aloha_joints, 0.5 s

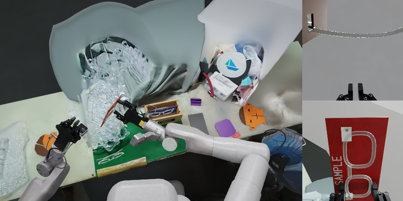R joints 63 38 -90 -109 17 -2 -27, 443 105 328, 54 82 19, 50 -49 71, 46. L joints 30 66 -12 -122 112 56 26, 333 230 474, 38 -57 73, 64 73 24, 9. Camera 73 -12 1133, 44 -2 -90, -6 -100 -1
[0.532, 1.153, -0.211, -2.124, 1.956, 0.979, 0.453, 0.13, 1.104, 0.660, -1.571, -1.897, 0.300, -0.036, -0.465, 0.65]

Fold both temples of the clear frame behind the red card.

[0.629, 1.393, -0.328, -1.933, 1.971, 0.885, 0.671, 0.12, 1.104, 0.660, -1.571, -1.897, 0.300, -0.036, -0.465, 0.01]
